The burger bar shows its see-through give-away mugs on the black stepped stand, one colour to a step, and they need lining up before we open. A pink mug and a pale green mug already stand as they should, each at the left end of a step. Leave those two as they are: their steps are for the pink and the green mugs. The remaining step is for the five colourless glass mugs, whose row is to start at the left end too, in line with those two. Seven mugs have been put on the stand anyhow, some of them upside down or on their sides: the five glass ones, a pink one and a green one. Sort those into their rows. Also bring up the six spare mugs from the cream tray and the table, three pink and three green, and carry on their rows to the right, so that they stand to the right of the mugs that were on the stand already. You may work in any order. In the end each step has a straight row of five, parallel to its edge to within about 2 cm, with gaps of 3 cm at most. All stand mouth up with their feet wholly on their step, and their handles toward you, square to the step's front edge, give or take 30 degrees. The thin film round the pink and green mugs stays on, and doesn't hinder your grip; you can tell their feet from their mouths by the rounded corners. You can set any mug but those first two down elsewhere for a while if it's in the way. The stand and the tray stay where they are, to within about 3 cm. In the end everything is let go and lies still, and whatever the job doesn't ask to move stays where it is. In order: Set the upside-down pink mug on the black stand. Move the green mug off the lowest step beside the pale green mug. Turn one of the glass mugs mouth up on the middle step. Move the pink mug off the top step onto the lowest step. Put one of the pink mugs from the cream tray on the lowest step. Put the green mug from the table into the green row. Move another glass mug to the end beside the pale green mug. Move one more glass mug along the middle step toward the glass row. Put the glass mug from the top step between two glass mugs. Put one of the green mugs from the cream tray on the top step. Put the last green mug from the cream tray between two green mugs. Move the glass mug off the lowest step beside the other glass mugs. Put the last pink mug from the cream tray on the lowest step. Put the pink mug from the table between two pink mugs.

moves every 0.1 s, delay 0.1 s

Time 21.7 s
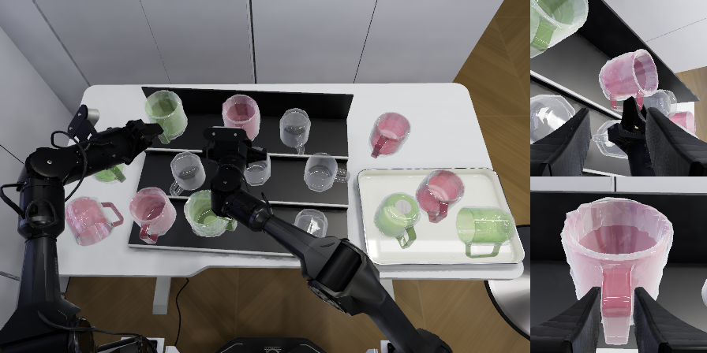C563 R477684374508542590600498492037 L441652354547558567569429514039

hold
R500498500
R499497500
R499497500
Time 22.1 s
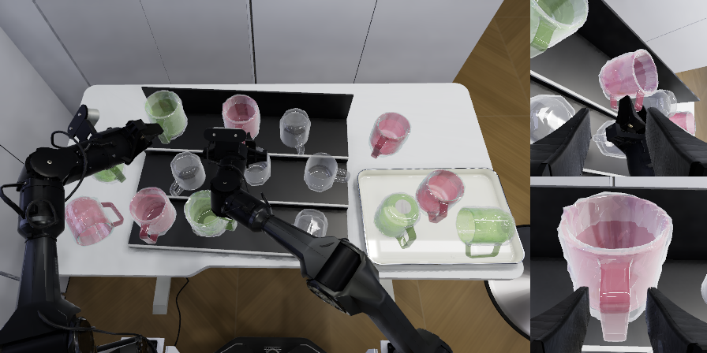C563 R477685374509543590600498492039 L441652354547558567569429514039

R500497500
R500497500
R499495494
R499492489
R499490477497498499500
R498488468493497496500
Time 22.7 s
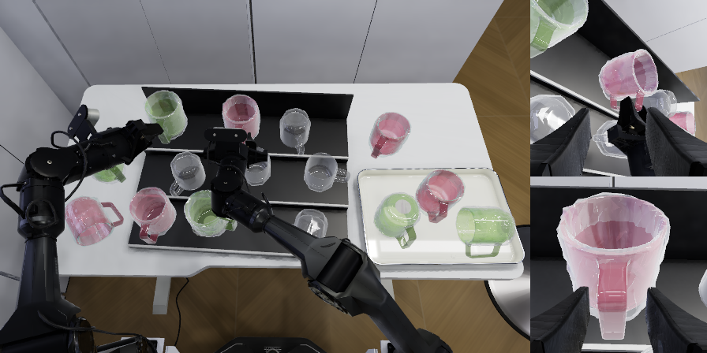C563 R477683372508543590600497492039 L441652354547558567569429514039

R496489461488494494500
R495492459485491492500
R494495458484489491500
R493497458483487491500
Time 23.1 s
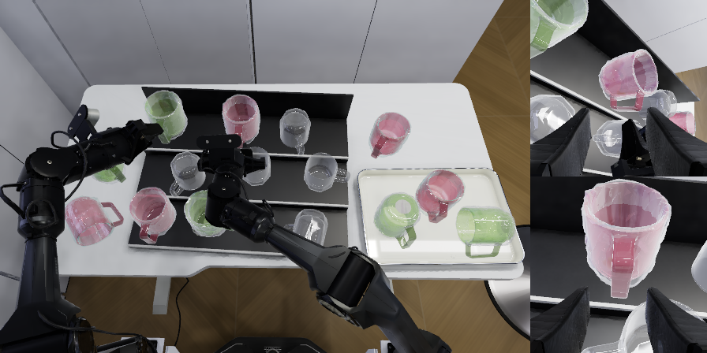C563 R475680361505553584600492500039 L441652354547558567569429514039

R493498458484486492540
R492498458485485493540
R491498458486484494540
R489499458486482495526
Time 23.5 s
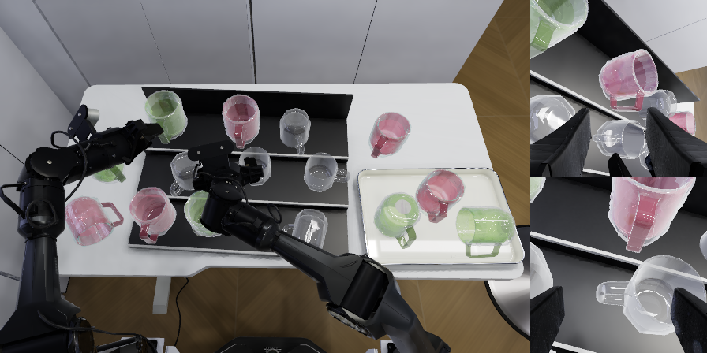C563 R472678347497569572597485519087 L441652354547558567569429514039

R489502460487481495513
R490503462487480496500
R492504467488481497500
R493504471489481498500
